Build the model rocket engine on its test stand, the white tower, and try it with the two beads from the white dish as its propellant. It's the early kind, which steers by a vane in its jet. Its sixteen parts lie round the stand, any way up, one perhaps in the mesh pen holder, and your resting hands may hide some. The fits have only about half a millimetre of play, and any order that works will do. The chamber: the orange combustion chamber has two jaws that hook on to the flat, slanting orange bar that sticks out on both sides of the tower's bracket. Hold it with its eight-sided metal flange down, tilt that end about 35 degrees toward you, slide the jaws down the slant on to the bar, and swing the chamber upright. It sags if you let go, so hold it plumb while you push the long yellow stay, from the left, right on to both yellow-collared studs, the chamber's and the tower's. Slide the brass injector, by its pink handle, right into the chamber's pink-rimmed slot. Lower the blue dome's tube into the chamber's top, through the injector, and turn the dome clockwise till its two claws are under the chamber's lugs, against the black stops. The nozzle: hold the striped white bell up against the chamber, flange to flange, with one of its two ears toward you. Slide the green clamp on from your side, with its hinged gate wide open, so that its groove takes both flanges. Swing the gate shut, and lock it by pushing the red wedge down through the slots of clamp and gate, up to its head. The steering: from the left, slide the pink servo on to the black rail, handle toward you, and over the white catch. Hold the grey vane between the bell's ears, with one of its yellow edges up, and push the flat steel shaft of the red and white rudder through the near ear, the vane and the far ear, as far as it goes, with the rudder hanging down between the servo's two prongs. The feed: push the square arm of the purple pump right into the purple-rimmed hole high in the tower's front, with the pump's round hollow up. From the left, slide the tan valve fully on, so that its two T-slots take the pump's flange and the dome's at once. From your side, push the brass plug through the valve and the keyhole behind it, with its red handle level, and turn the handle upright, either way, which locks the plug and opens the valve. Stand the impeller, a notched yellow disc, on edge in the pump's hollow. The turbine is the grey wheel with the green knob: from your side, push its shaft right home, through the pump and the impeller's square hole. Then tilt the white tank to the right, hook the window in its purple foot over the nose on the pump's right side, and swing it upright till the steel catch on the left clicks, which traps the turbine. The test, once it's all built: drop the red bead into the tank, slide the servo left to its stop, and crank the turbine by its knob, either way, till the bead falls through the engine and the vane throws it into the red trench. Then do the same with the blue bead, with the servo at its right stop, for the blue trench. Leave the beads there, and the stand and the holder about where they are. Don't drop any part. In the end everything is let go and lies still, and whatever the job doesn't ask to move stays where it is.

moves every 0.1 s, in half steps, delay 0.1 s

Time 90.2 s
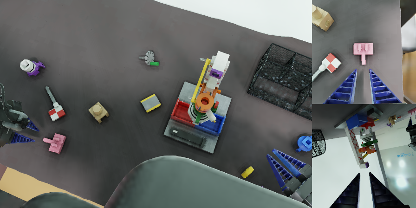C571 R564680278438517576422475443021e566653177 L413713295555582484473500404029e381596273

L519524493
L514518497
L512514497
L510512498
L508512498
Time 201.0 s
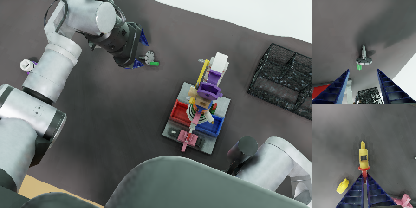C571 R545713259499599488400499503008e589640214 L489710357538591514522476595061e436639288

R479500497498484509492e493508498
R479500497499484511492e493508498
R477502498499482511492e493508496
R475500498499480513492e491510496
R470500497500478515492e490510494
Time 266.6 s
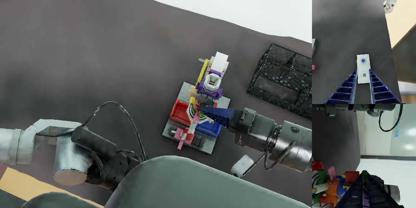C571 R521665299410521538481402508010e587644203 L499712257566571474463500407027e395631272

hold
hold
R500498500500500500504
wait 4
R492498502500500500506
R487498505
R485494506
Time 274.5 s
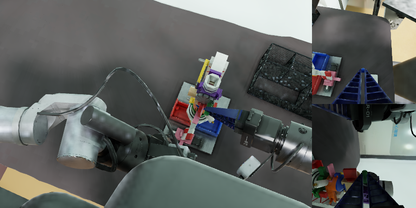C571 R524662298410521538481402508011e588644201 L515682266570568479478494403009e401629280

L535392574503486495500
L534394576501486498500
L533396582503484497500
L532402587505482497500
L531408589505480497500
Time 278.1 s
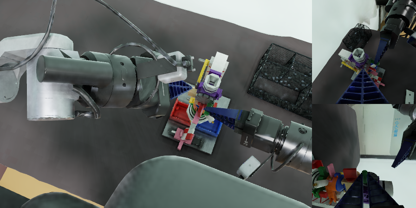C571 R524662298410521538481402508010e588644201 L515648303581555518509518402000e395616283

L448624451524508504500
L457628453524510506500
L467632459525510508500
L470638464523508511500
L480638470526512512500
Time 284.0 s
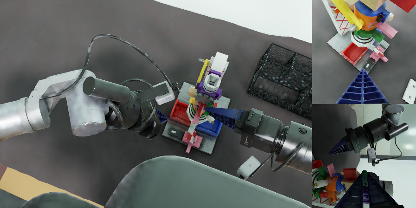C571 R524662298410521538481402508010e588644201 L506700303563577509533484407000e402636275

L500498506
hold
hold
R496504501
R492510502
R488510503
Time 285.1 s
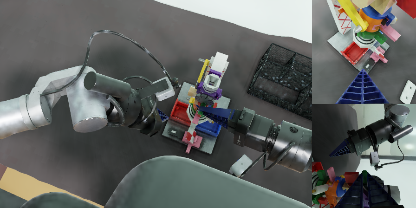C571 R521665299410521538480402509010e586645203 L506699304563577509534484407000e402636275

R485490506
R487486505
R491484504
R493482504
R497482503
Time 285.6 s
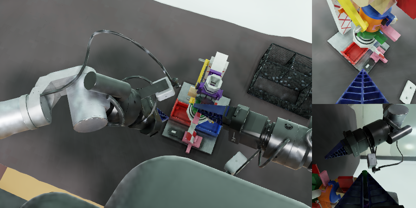C571 R518663300410521538481402509010e586645204 L506699304563577509534484407000e402636275

R499478502
R500474500
R506476500
R512486499
R514486497
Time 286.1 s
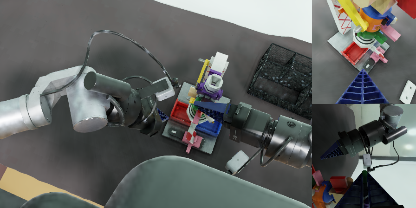C571 R518659300410521537481402508010e587644204 L506699304563577509534484407000e402636275

R516490496
R516494496
R517498496e498502490
R517500494e498504490
R516504496
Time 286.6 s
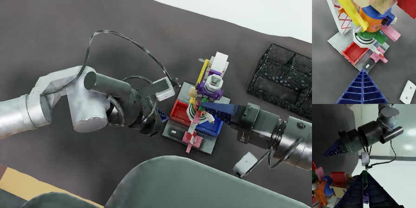C571 R521657299410521537481402508010e588643202 L506699304563577509534484407000e402636275

R516508496
R514512497
R512516497
R508510498
R504510499
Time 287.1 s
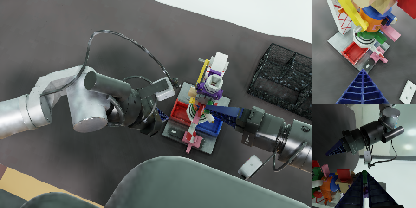C571 R524659298410521537481402508010e588644201 L506699304563577509534484407000e402636275

R504510499
R504510499
R500510500
R498512500
R498510500
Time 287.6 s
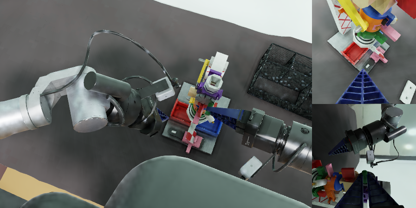C571 R524661298410521538480402508010e587644201 L506699304563577509534484407000e402636275

R498506500
hold
hold
hold
hold
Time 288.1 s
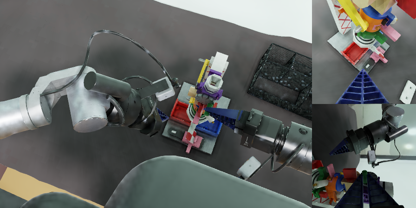C571 R524662298410521538481402508010e587644201 L506699304563577509534484407000e402636275

hold
hold
hold
hold
hold
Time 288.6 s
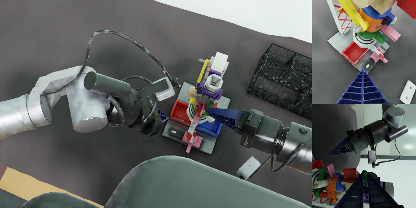C571 R524662298410521538481402508010e587644201 L506699304563577509534484407000e402636275

hold
hold
R500500500500500500514
R500500500500500500507
R502500500
hold
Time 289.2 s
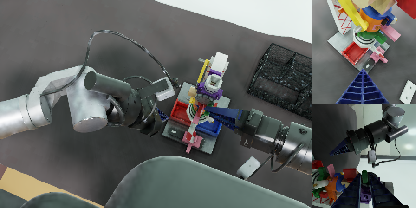C571 R524662298410521538481402508019e587644201 L506699304563577509534484407000e402636275

R515496494
R526492489
R532496488509498496500
R528498489518494491500
R524504488531488486500
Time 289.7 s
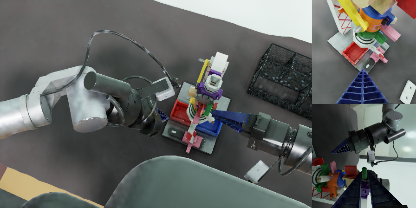C571 R528661295409521536478402502018e588644200 L506699304563577509534484407000e402636275

R521508486542482479500
R519510487548480477500
R519514487554478476500
R516518490554478476500
R515520492554478476500e485510520
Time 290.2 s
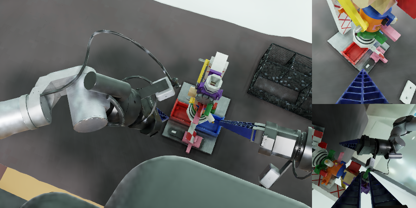C571 R532665291408526529463419455018e587644203 L506699304563577509534484407000e402636275

R513520493554478478500e483510521
R511518495555480480500
R511522495556480477500
R509524494556478476500
R507524496554478476500
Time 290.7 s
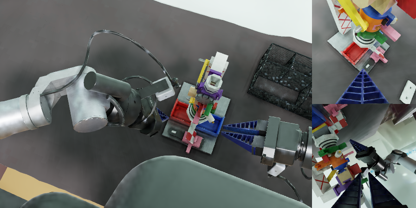C571 R535671288409533524464464414018e585645207 L506699304563577509534484407000e402636275

R508522498554478478500
R507524496554476478500
R505524497554476476500
R504524499554476476500
R504524499554476476500
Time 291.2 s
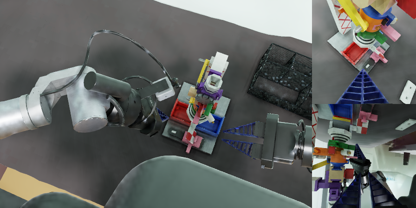C571 R536679287412542523487526404017e584645210 L506699304563577509534484407000e402636275

R503524497553474474500
R501524498553474474500
R502524500551474475500
R502526500551474475500
R500524500551472473500
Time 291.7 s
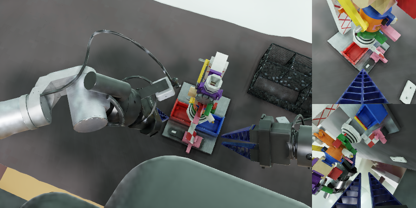C571 R537685287417550525518566427017e584645210 L506699304563577509534484407000e402636275

R500524500550472471500
R502524501550470471500
R504524499548470469500
R502522501548470469500
R502522501547470467500
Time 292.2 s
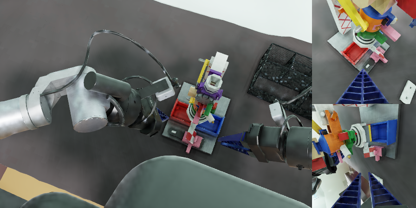C571 R537691287425559528554580475017e584646208 L506699304563577509534484407000e402636275

R502522501545470466500
R500518502545468466500
R501516504543468464500
R501516504542468462500e495506481
R499512504538470463500e494506483
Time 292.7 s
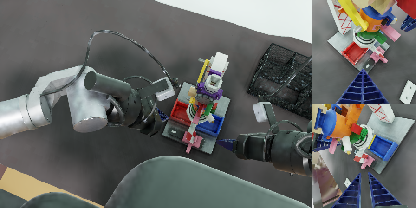C571 R538697289437569535578557526017e584647203 L506699304563577509534484407000e402636275

R495508505532472465500
R497504505528476470500
R499502504521480476500
R500502502515486480500
R500498502514488482500
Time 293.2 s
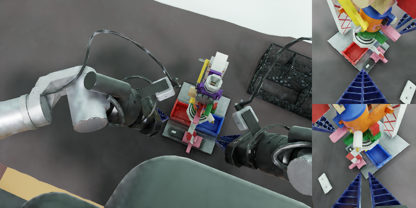C571 R538699290449576541580524555017e584647200 L506699304563577509534484407000e402636275

R500500500506492492500
hold
hold
hold
hold
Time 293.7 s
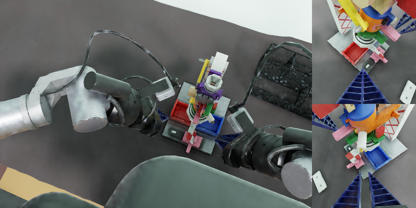C571 R538699291451577542578517560017e584647200 L506699304563577509534484407000e402635276

L503474503501510496500
L506448507502522491500
L511414520505528486540
L514396523506532484540
L521380532508532482536
L522376531508534482517
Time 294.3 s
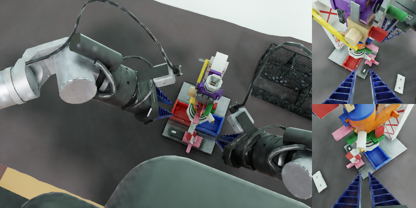C571 R538699290451577542578517560017e584647200 L509680306572569494508483402037e401626283

L531372531511536477505
L535374530510534475500
L543396522508534473500
L550418516509534471500e573524529
L550466504507524478500e567538514
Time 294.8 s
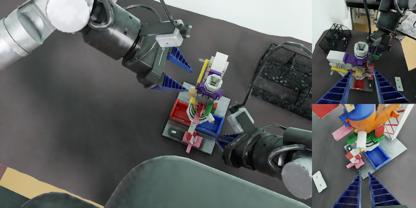C571 R538699290451577542578517560017e584647200 L517650311580554472471494405047e410621292

L550500495504516483500
L540518488500508492500
L532518488
L526514489
L523512492e525524494
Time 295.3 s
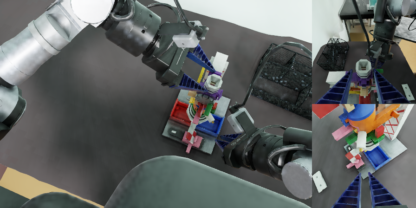C571 R538699290451577542578517560017e584647200 L528650309582546465461500408047e421627294

L513506495e519520493
L503500497
hold
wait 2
L500500500500500500495
L500498498502500500495
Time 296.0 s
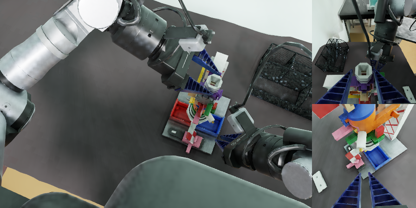C571 R538699290451577542578517560017e584647200 L530651308582546465461500408047e423630293

L500498498502500500477
L500500500500500500479
L499500502500500500489
L499500502500500500491
L500502502500500500491
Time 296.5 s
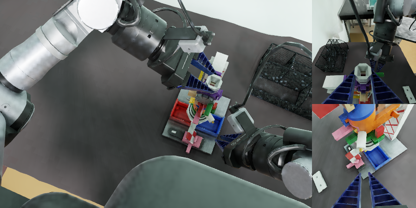C571 R538699290451577542578517560017e584647200 L530651308582546465461500408032e423630293

L500502502500498500491
L499500502500498498490
L497500503497500497490
L495502503497500495490
L495502503497500495490e507520488
L497504503e511522487
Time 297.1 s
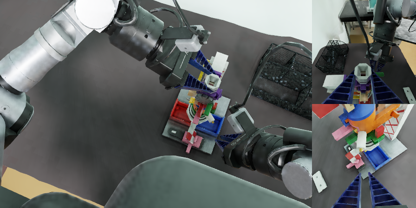C571 R538699290451577542578517560017e584647200 L529651308583543465461500408032e423631292

L499504502497498497490
L499504502
L499504502
L500504502
L500504502
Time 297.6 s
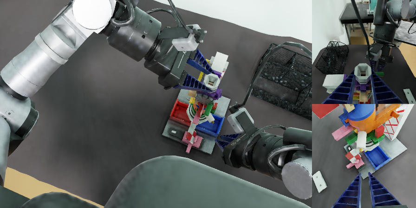C571 R538699290451577542578517560017e584647200 L529651308584541465461500408032e424634290

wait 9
L499502502500500502515
L499502502500500502515
L500500498500502500510
hold
hold
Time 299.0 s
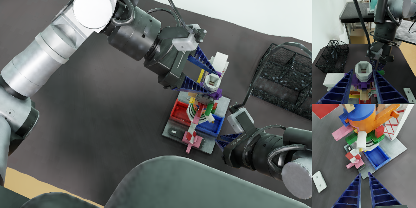C571 R538699290451577542578517560017e584647200 L529652309584542465461500408045e424634290

L501496498
L501496498
L492494502
L481488505
L469482514
L467482515
L470484514e496506493
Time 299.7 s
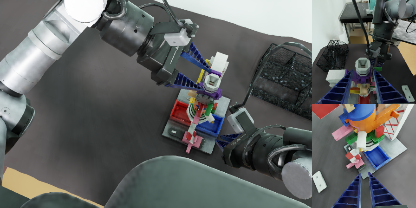C571 R538699290451577542578517560017e584647200 L524649310584541464461500408045e422633290

L476488510e502512491
L484488508
L485490508
L487492505
L489494505
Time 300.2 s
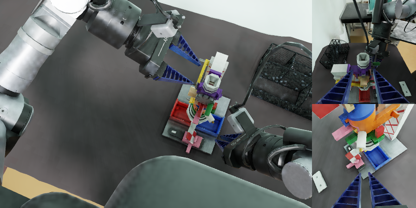C571 R538699290451577542578517560017e584647200 L519646312584541464461500408045e422633290

L489494505e505510495
L487492505e509512494
L491492504
L495496503
hold
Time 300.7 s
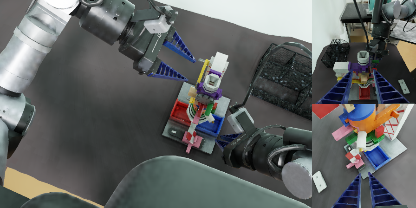C571 R538699290451577542578517560017e584647200 L516645314584541464461500408045e422634289

hold
hold
hold
hold
hold
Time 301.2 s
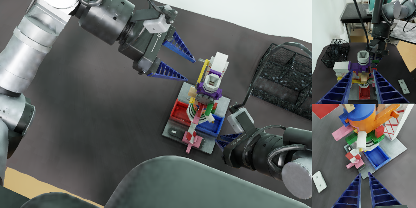C571 R538699290451577542578517560017e584647200 L516645314584541464461500408045e422634289

hold
hold
hold
hold
hold
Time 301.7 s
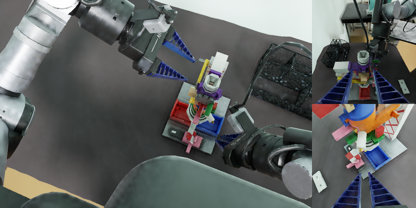C571 R538699290451577542578517560017e584647200 L516645314584541464461500408045e422634289

hold
hold
hold
